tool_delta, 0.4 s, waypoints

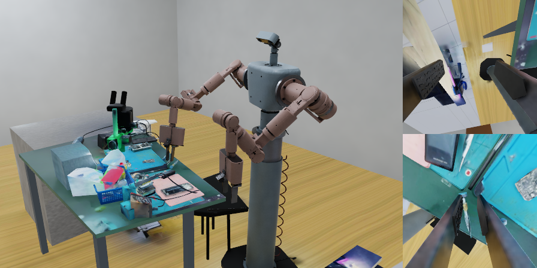R -179 817 1833, -10 98 -20, -90 0 44, 22. L 119 754 1318, 0 100 1, -34 -1 94, 82. Camera 873, 0 34 94, 100 0 0

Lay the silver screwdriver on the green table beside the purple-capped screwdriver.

R634513526493524541499 L500500500
